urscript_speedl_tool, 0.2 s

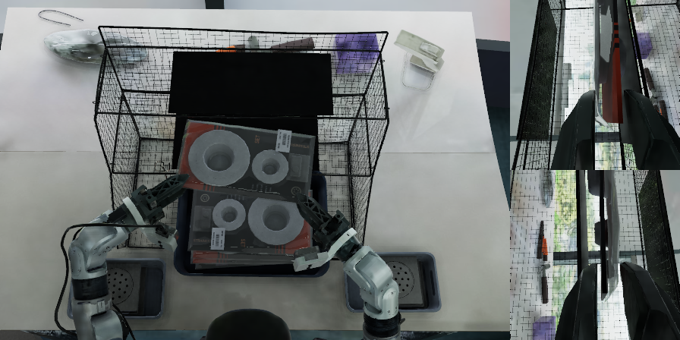R 88 903 326, -67 -2 75, 3 -100 0, 19. L -123 898 360, 80 4 60, -4 100 0, 20. Camera 1147, 1 92 39, 100 -1 0

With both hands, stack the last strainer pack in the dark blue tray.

speedl(in_tool([0.071, -0.005, -0.079, 0.00, 0.09, 0.00]), a=5) # right
rq_move(255) # right
speedl(in_tool([0.102, 0.010, -0.076, 0.01, -0.11, 0.00]), a=5) # left
rq_move(255) # left
